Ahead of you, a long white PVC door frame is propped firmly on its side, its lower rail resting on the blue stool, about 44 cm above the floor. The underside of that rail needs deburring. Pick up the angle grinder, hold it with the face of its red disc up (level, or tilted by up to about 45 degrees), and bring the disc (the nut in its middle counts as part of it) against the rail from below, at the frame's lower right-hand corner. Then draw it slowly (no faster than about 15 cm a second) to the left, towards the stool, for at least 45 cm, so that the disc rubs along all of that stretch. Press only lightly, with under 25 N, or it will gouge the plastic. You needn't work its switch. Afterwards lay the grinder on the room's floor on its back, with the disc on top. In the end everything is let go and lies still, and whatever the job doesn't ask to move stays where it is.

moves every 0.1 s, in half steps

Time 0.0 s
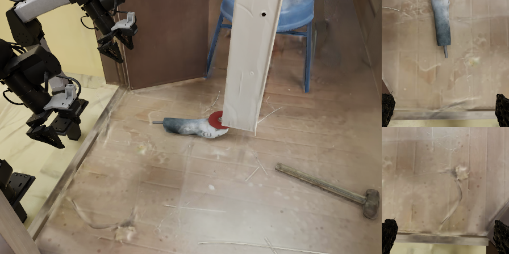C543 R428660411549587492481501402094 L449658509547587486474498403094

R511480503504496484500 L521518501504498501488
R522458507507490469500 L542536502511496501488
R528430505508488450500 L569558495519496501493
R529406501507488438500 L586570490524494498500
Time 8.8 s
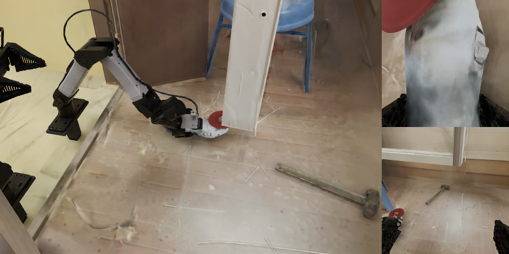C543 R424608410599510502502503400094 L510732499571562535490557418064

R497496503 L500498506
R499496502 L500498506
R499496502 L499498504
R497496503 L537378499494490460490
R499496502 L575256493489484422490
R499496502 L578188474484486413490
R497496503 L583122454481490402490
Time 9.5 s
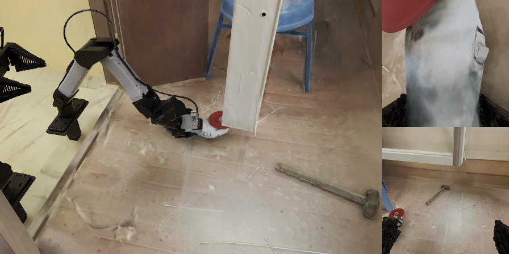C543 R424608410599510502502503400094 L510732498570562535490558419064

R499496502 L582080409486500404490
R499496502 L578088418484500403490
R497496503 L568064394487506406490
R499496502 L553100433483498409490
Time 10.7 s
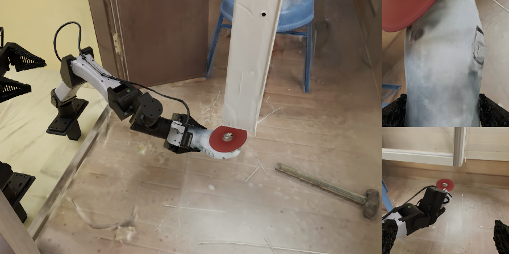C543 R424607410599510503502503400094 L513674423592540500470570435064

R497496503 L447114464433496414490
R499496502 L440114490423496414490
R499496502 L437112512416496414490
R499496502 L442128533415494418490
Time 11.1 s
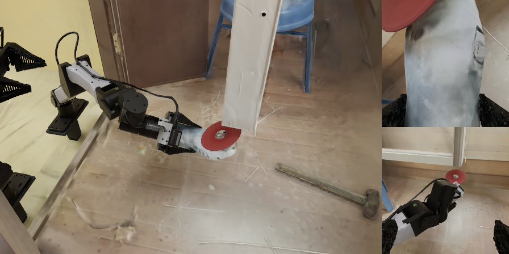C543 R424607410599510503502503400094 L509661411595531492472569433064

R499496502 L450138546413494419490
R499496502 L449118577404488415490
R499496502 L445100601397484411490
R498496500 L444108605400482414490
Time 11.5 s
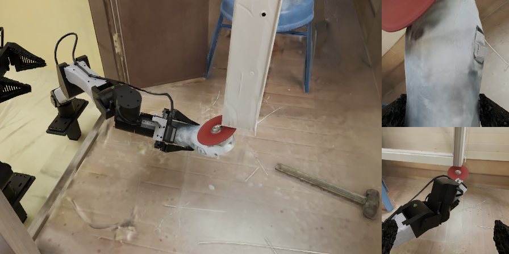C543 R424607410599510503502503400094 L508657409596526489474567430064

R498496500 L451122624399476418490
R498496500 L458128643397470421490
R498496500 L466140651395464421490
R498496500 L472152660396458423490
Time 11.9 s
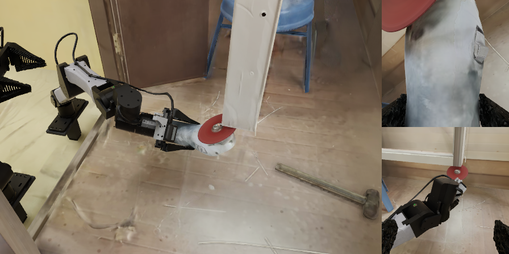C543 R424607410599510503502503400094 L509657410596526491476566429064

R498496500 L475154669396454423490
R498496500 L474156674395452421490
L472156676395450421490
R498496500 L468160673397450419490
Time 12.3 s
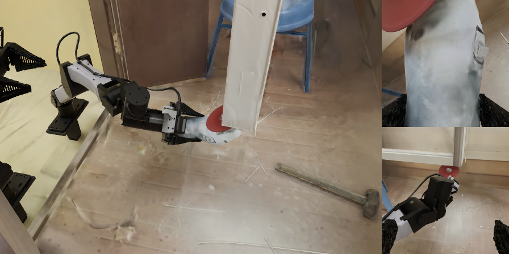C543 R424607410599510503502503400094 L513657418597526502484565425064

R499496502 L464160674396450417490
R498498500 L462162675396448415490
R498496500 L460164675398448414490
R498496500 L461168681399446412490
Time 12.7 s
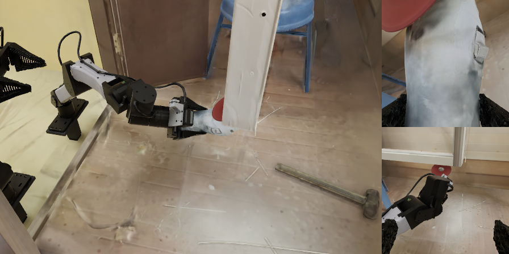C543 R424607410599510503502503400094 L515657426596525511493562422064

R498498500 L462168685401444412490
R498496500 L461170687403444409490
L459172688405444409490
R499498502 L458174684406444406490
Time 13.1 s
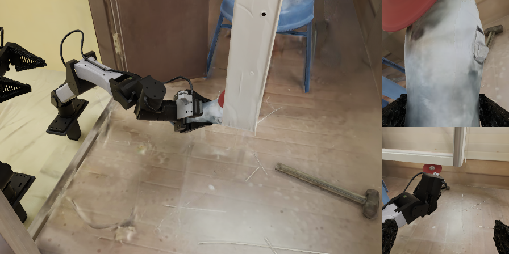C543 R424607410599510503502503400094 L519658436594525521502559419064

L455176679408446406490
R498496500 L454180675412448405490
L453180673413450402490
L452182669417450401490
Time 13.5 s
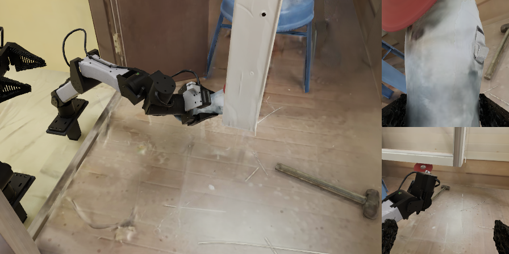C543 R424607410599510503502503400094 L523658446592525530511556418064

L452184667417452401490
L452184669419452399490
L452184669421452398490
L450184668423452398490
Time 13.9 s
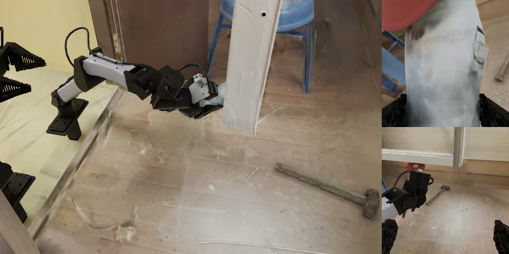C543 R424607410600510503502503400094 L527658456590525536519553417064

L449184666424454395490
L448184662426456395490
L445184656430458394490
L444184652431458392490
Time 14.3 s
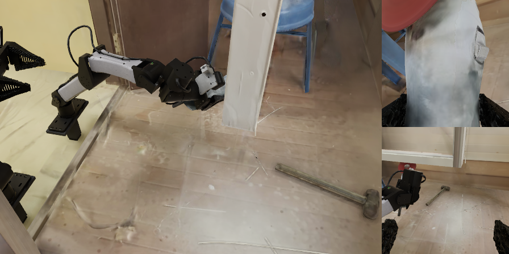C543 R424607410600509503502503400094 L531659466587526542526549417064

L441184651433458391490
L439182652433458391490
L438182654435458389490
L436182654437458388490
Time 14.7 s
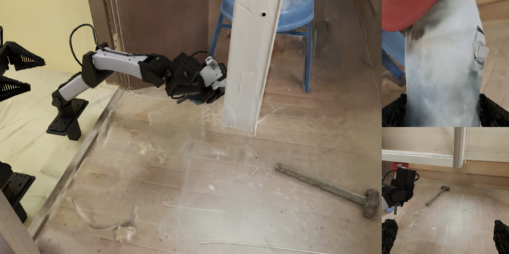C543 R424607410600509503502503400094 L533659476584526547533545417064

L434182653440458387490
L430182648445458388490
L427182644447458388490
L424182641449458387490
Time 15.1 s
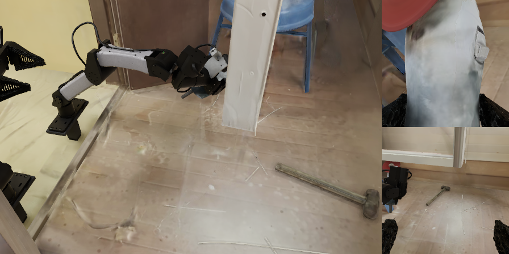C543 R424607410600509503502503400094 L536659488581526553540541418064

L422182641451458387490
L420182640455458386490
L418182639456458385490
L415182635458458385490
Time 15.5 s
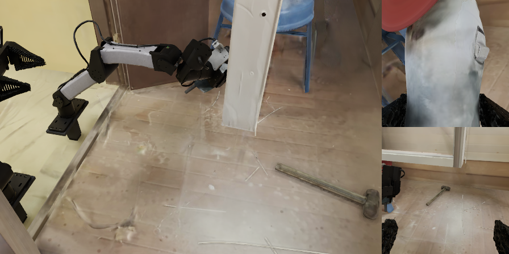C543 R424607410600509503502503400094 L537659498577527558547538420064

L414186633461458386490
L412188634465458385490
L426218616471464400490
L438250596476470413490
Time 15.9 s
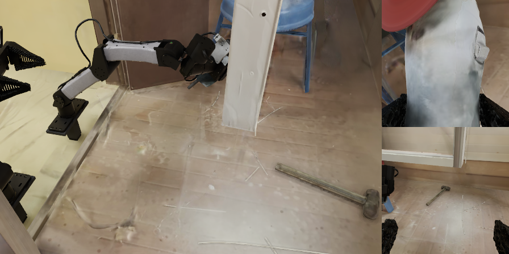C543 R424607410600509503502503400094 L538659509573527563553535423064

L441304560482480437490
L446356524488492462490
L425390480485496473490
L401392445481500476490
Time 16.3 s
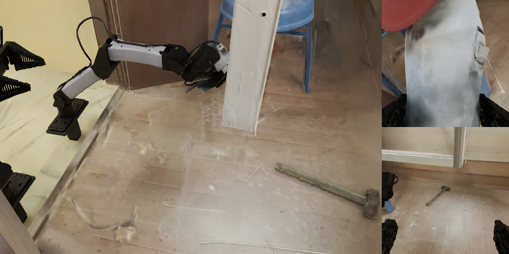C543 R424607410600509503502503400094 L536676513566537565549545425064

L384406416476498471490
L376404401473494466490
L381394404472490455490
L396392417477484448490
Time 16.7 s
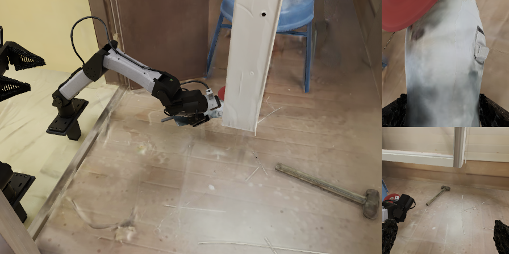C543 R424607410600509503502503400094 L517708491558559557528551419064

L430410443481482443490
L463434460488482443490
L493432487494482444490
L516424500500482444490
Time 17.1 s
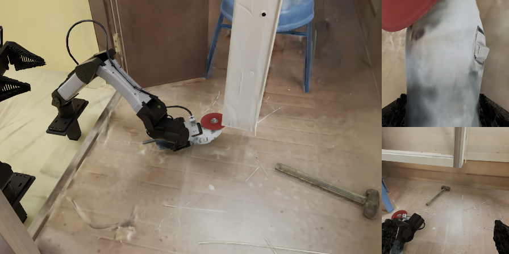C543 R424607410600509503502503400094 L502728481554566552523548415064

L528424505502486452490
L527442508503490464490
L511472512503494487490
L494506508500500506490
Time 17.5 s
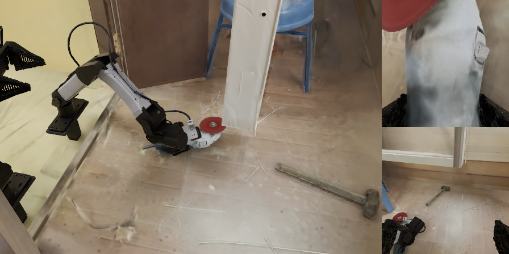C543 R424607410600509503502503400094 L502732481555566552525546415064

L495504505
L495502505
L495502505
L495502505
L495502505
L495502505
L495502505
L495502505
L495502505
L495502505
L495502503
L495502505
L495502505
L480486509501498506516
L464470513505498505516
L460460506505496505515
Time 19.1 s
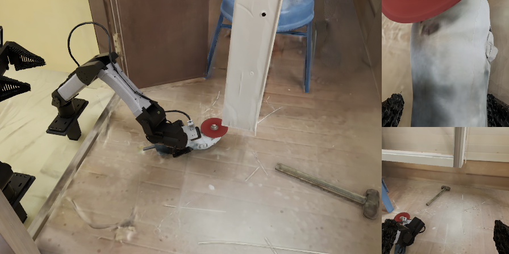C543 R424607410600509503502503400094 L501732481554566552524547415078

L460450496502496501500
L460426481501496498500
L450406473503494497500
L434382461505496497500
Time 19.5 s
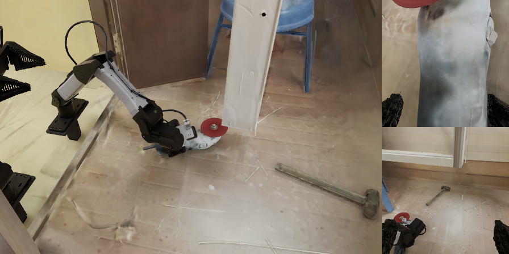C543 R424607410600509503502503400094 L497729479552567553525547415079

L422366454507494496500
L413350452507496496500
L409342451509496496500
L423354466507498496500
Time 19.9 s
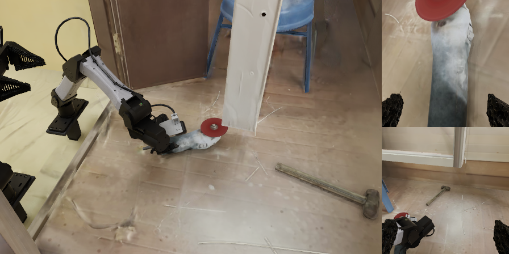C543 R424607410600509503502503400094 L488712467554566551525545415079

L441370480507498494500
L460402498505498495500
L477424506505498495500
L485464508504500499500
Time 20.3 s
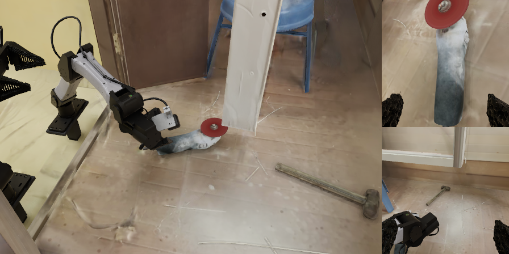C543 R424607410600509503502503400094 L485703463556566551526544414079

L493492506505500503500
L491494504505500503500
L491494504
L491492504
L491492504
L491492504
L491492504
L491492504
L491492504
L491494504
